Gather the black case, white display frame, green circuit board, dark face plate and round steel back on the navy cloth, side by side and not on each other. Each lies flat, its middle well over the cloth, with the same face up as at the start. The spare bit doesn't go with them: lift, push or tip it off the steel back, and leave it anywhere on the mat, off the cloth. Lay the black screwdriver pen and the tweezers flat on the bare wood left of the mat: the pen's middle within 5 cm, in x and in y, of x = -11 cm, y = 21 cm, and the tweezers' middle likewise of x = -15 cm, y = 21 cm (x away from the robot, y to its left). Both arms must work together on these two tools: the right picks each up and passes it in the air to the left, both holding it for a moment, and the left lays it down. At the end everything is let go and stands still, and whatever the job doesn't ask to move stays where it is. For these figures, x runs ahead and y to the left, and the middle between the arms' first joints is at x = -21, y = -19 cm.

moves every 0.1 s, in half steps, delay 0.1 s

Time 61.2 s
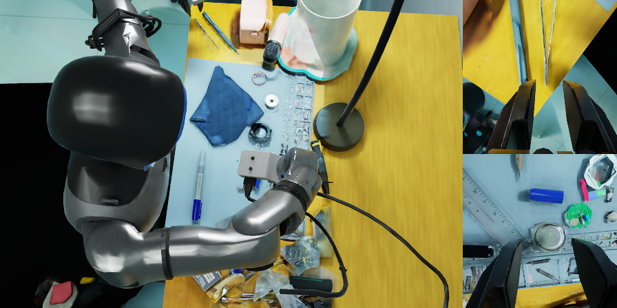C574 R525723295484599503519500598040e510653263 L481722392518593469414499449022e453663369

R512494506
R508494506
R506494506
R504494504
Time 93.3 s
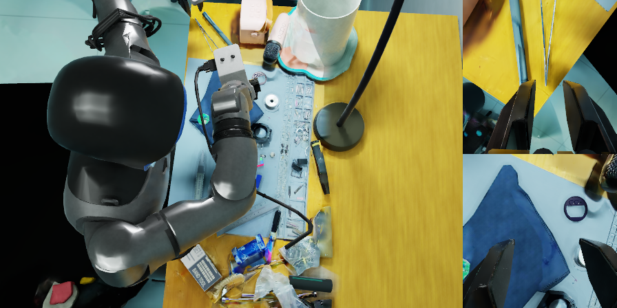C574 R507716343506585552597484516053e502663280 L481722392518593469414499449022e453663369

R538512441493560520500e513522466
R526514439489550518500e509522468
R516514439489540518500e507520470
R508512448489532516500e505518474
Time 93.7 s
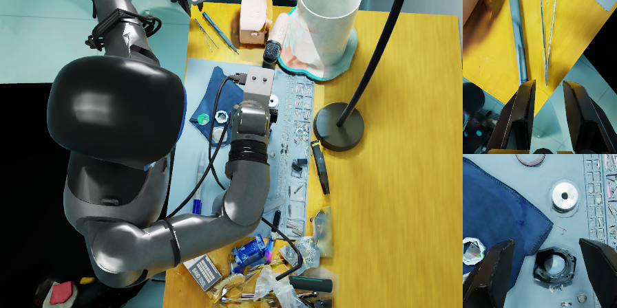C574 R516720331514589543597495478053e505667273 L481722392518593469414499449022e453663369

R503506458490524512500e503514478
R497502470494516508500e502510486
R497500482496508504500e502506490
R492496498e500502498
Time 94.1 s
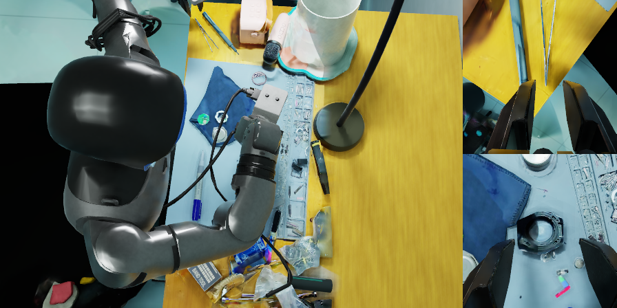C574 R518722322514593535592500462053e505670269 L481722392518593469414499449022e453663369

R492494506
R490494508
R490494510
R490494510
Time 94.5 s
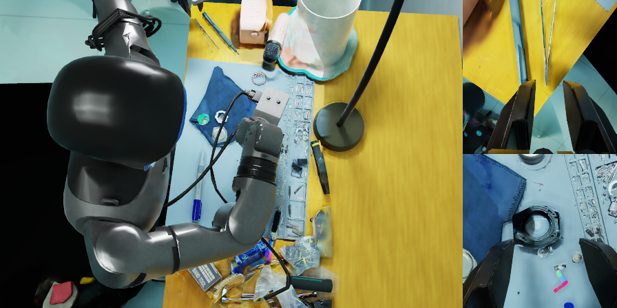C574 R518722321514593534592500461053e506670269 L481722392518593469414499449022e453663369

R494494508
R496496506
R498496502
hold
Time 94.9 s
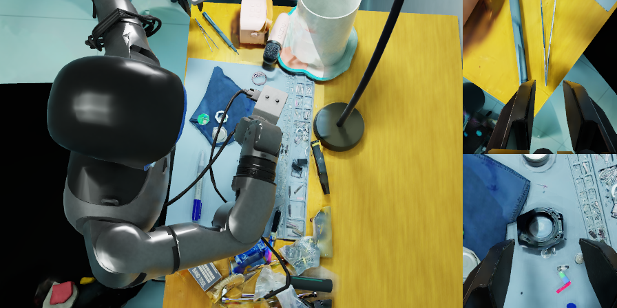C574 R517722322514593534592500462053e505670269 L481722392518593469414499449022e453663369

hold
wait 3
R500508502
R500514506
R500524508
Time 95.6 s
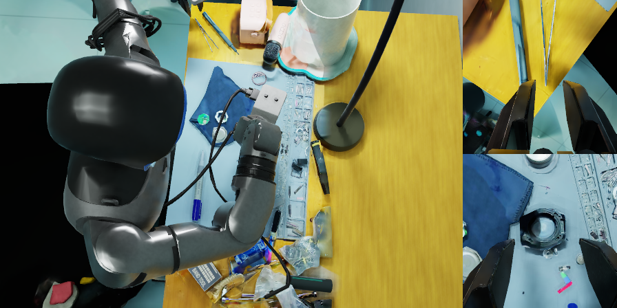C574 R517722323513593535593501462053e505670269 L481722392518593469414499449022e453663369

R504528506500504500500
R504522504
R504520502
R502522500
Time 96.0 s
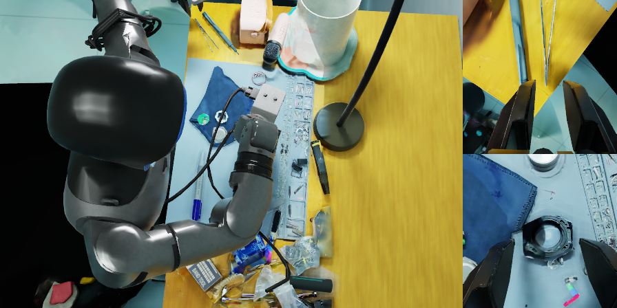C574 R517725324514593535592501462053e504671271 L481722392518593469414499449022e453663369

R502522500
R504518498
R504512498
R502508496
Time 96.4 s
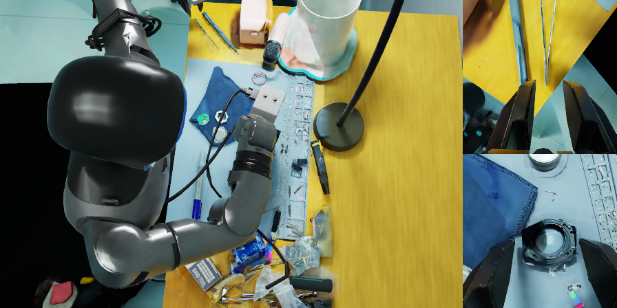C574 R517727325514593535592501462053e504672272 L481722392518593469414499449022e453663369

R502506496
R500506496
R500506498498500500495
R502504498498500500495
R502504498
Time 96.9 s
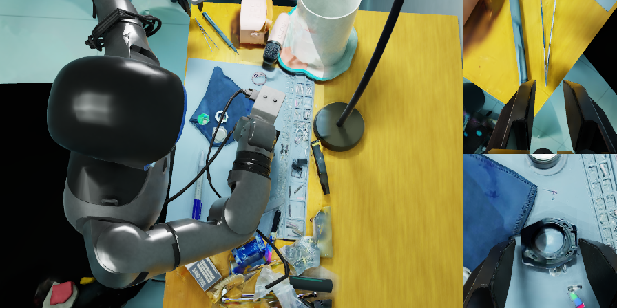C574 R517728325513593535592501461051e504672272 L481722392518593469414499449022e453663369

hold
hold
hold
R500498500500500498481
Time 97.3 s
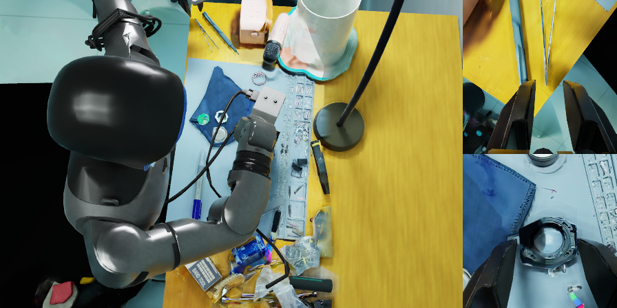C574 R517728324513593534592501461049e504672272 L481722392518593469414499449022e453663369

R500498500500500498481
R498498502500500500486
R498500502502500502486
R500500500500500500486
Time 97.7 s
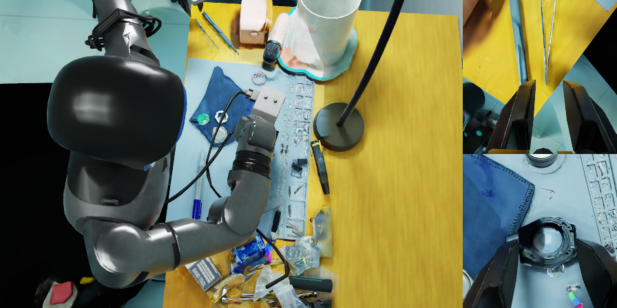C574 R517728324514593534592500461044e504672272 L481722392518593469414499449022e453663369

R500490500
R500482500
R496462502
R498448500
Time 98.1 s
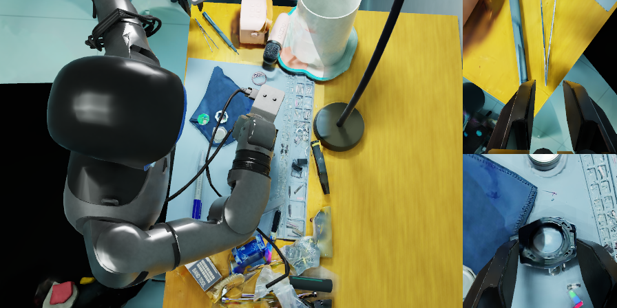C574 R517726325514593534592500462044e504671272 L481722392518593469414499449022e453663369

R496460500
R494480500
R498494500
hold
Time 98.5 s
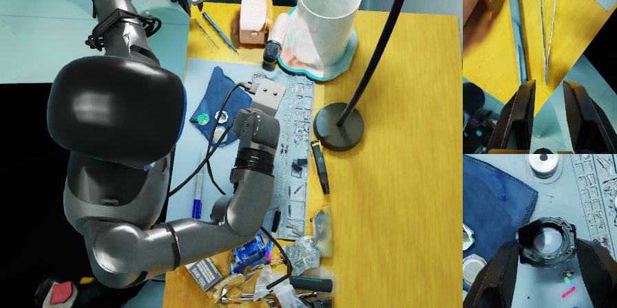C574 R516720325514593534592500462044e505669272 L481722392518593469414499449022e453663369

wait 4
R493502516e494502514
R470504551502500502490e478502547
R451508574e458502570
R452508564500504500490e458500564
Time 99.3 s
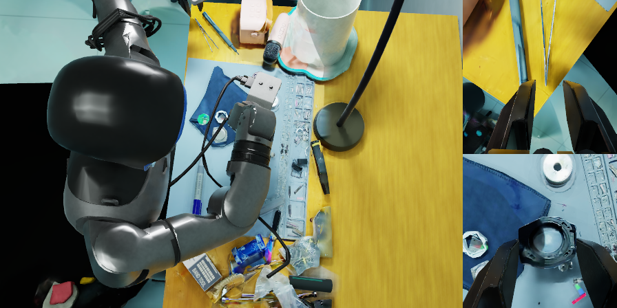C574 R512720330512593535593502463044e503669276 L481722392518593469414499449022e453663369

R485508527498506496490e477500533
R504506504498506496490
hold
hold
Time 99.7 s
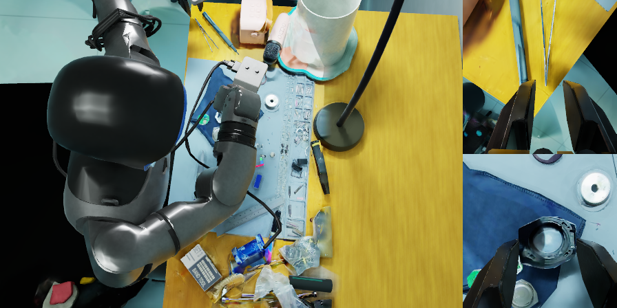C574 R508721336513593535592501461044e499669282 L481722392518593469414499449022e453663369

hold
hold
R500508500 L500494496
R498512500 L500490492
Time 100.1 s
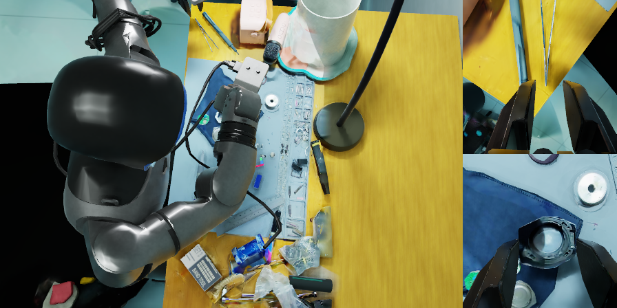C574 R508721336514593535592501461044e498669282 L480722392517594469414499449022e453662369

R498518500 L506482486
R498522500 L513474484
R498520500 L513474484
R498516500 L517474481500500494508
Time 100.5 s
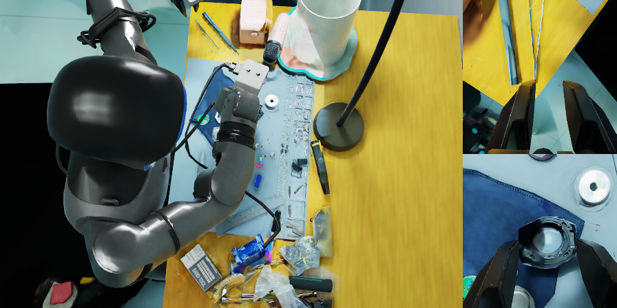C574 R509724336515593534592500460044e498670283 L479719390515594469414497448022e451657369

R496510500 L515472481500500494508
R498510498 L511472482500500494500
R496506500500498502514 L511470482500500492500
R498504500500498502510 L509468482500500494500
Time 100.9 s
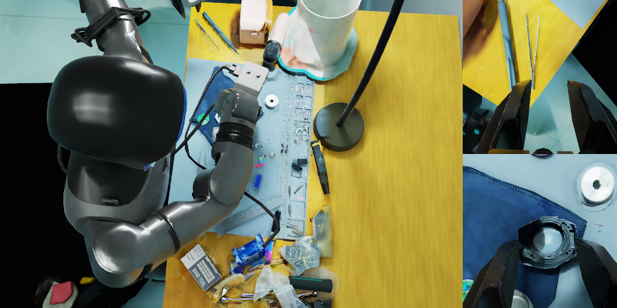C574 R509725336515593535592500460046e497671283 L479715386515594469414497449030e448652368

R498504498498500500506 L509470482
R498496500 L509470482500498496506
R498492500 L507472484500498496506
R498488500 L508472486
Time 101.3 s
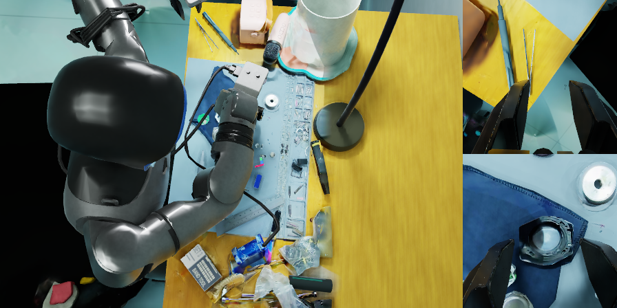C574 R509725336515593534592500460054e497671283 L480710383515594469414497450034e446648366

R494488502 L506478490
R496474502 L503472484
R498460500 L501464480
R494468502 L503468482502498496507
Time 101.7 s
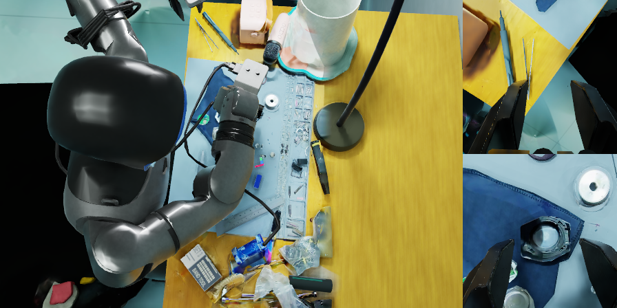C574 R509722336515593534592499461054e498670283 L480706380516594469414498449035e444645365

R494484500 L508476488502500496507
R494494500 L504484494
R494496502 L502486498
R496498500 L500488498
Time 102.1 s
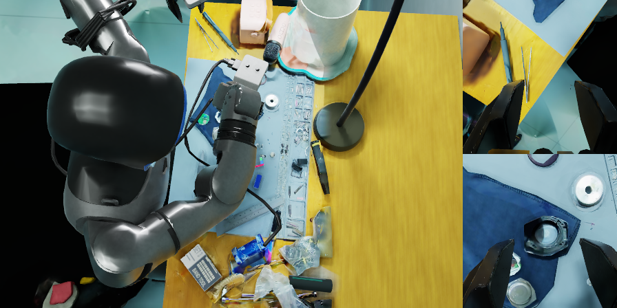C574 R508719336515593534592500461054e498668283 L481703377516594469413498450042e442642363

L500488498
L498488498
L500488498
L500488498
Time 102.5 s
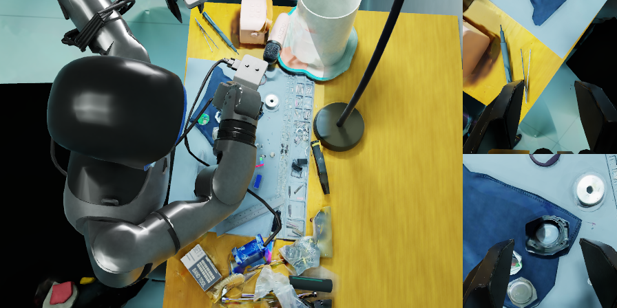C574 R508719336514593534592500461054e498668283 L481702376516594469413498450042e441641362

L500490500
L498490500
L498488500
L498488498
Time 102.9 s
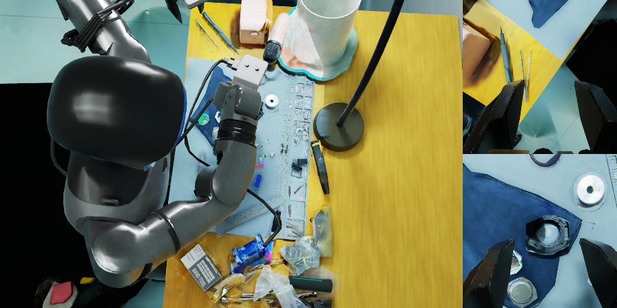C574 R508719336514593534592500461054e499668283 L481701376516593469413498450042e441641362

L500488498
L500490500
L500492502
L498494504
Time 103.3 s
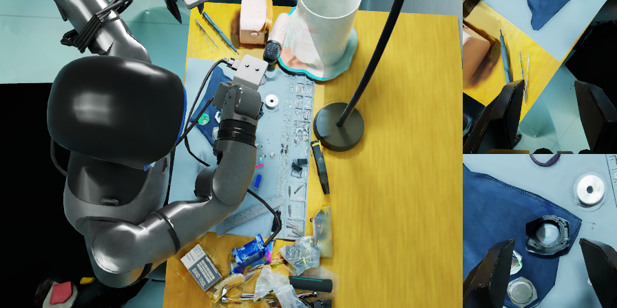C574 R508719336514593534592500461054e499668283 L481700375516593468413498450042e440640361

L498496504
L498496504
L498496504
hold
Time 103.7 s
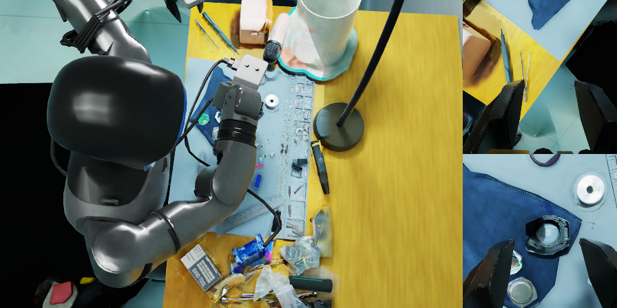C574 R508719336514593534592500461054e499668283 L480700375517594469414499449042e440640361

hold
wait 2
R502498500502498500500e502500496
R512496494e510500488
R523494485506494500500e517500475
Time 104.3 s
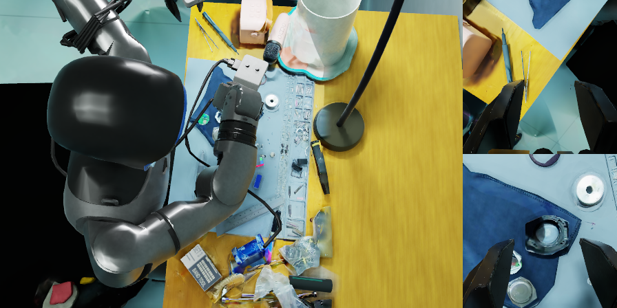C574 R508719336514593535592501461054e499668282 L480699376517594469414499449042e440640361

R535490475508492498500e525500463
R541486465510488496500e530500449
R540484455508486494500e532496441
R540482441506482494500e530494429
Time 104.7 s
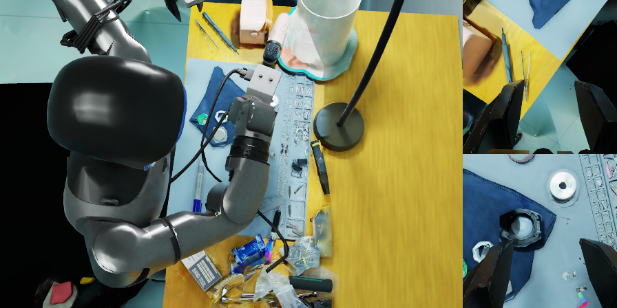C574 R515717330513591540594502465054e504668274 L480699376517594469414499449042e440640361

R534482429504480494500e527492421
R527484417502478494500e521490413
R517484409498478496500e513488409
R507486402494478496500e505484410
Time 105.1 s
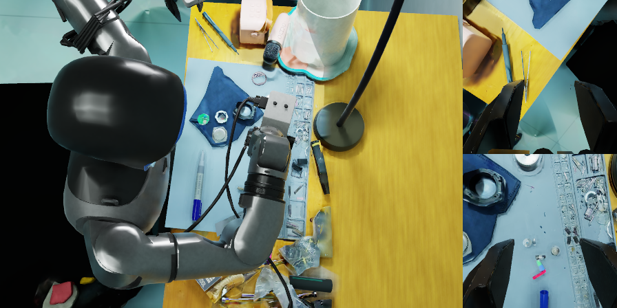C574 R522715316511590542597501474054e508667259 L480699376517594469414499449042e440640361

R496488396492478498500e497482410
R486490394488478498500e489478414
R478490399486480500500e483478423
R475490407484482501500e480478433
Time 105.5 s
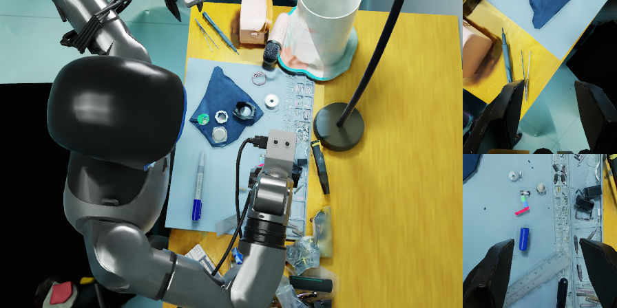C574 R521713296506592538599500485054e508664243 L480699376517594469414499449042e440640361

R473494417486486502500e478480443
R476494431488488502500e478482455
R480496449490492502500e483486467
R489496470494496500500e489492482
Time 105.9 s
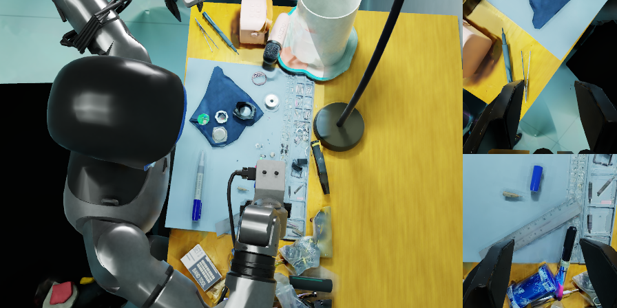C574 R516712281500595530600502493054e504660232 L480699376517594469414499449042e440640361

R498498486e496496492
R504498494
R506498498
R506498498
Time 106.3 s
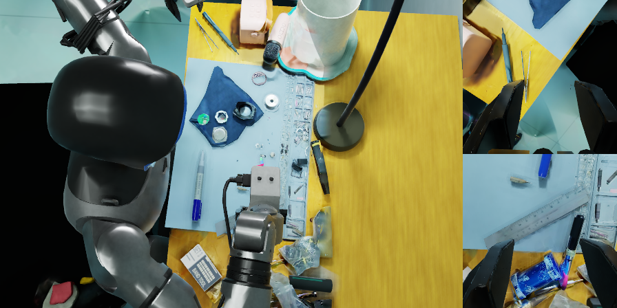C574 R515712278499596528600502495054e503660230 L480699376517594469414499449042e440640361

R506498498
R506498498
R506498500
R506498500
R506498500
R504498500
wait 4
L504504498e504502502
L512514498502508504500e514504510
L526526493504520508500e531508519
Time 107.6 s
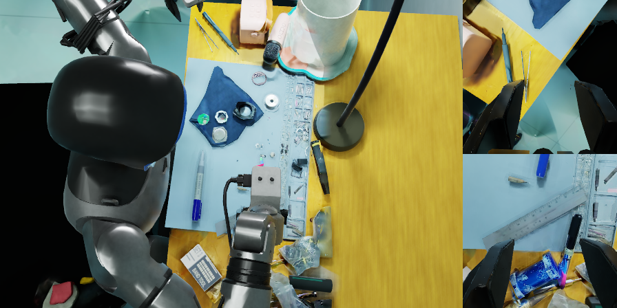C574 R515712278500596528600502495054e503660230 L481699375517594469414499449042e441640362

L536540491510530512500e547512526
L546550490514536513500e559516528
L555558484518544513500e571520528
L565560478522552511500e581524525
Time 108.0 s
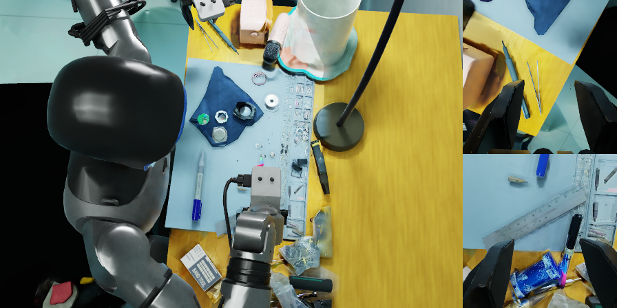C574 R515712278500596528600502495054e503660230 L488706373505596472405496468042e449642366

L567558476526554507500e585524517
L573554469526558501500e586524509
L577550461524560497500e586524501
L577544457522556493500e580524493
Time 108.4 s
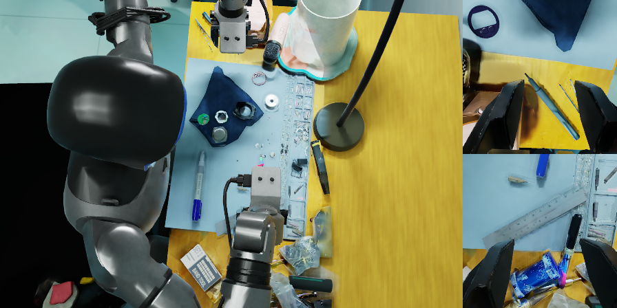C574 R515712278500596528600502495054e503659230 L501717367493599485400493502042e465646369

L574534455520552487500e570522488
L569524458517546483500e558516486
L557514464513536486500e544512486
L533510477510524492500e530506489
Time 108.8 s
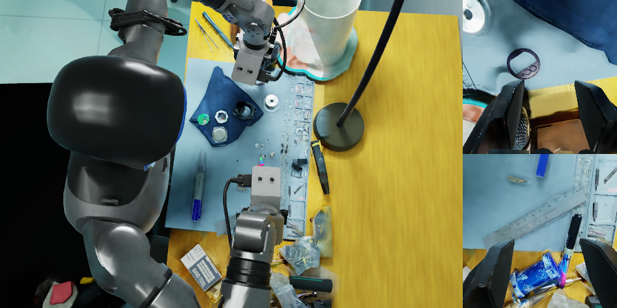C574 R515712278500596528600502495054e503659230 L513724358495600497405497532042e477650367

L514504494506512496500e514502496
L508500500502506496500
L506498498
L508496498
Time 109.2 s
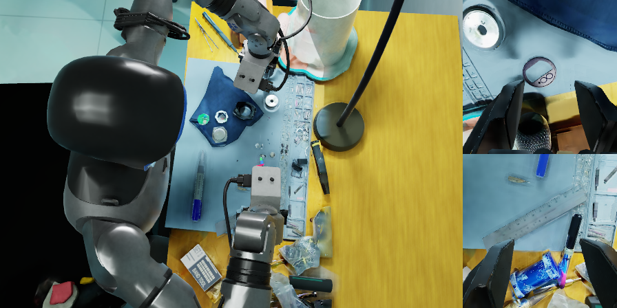C574 R515712278500596528600502495054e503659230 L515725357497600500408497539042e480651366

L508496500
L508496500
L504498500
hold
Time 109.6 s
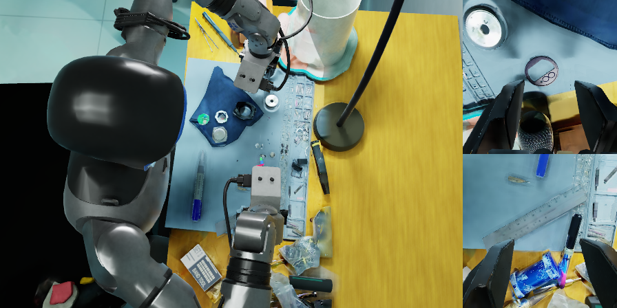C574 R515712278500596528600502495054e503659230 L515725357498600500408498539042e480651366

hold
hold
hold
hold
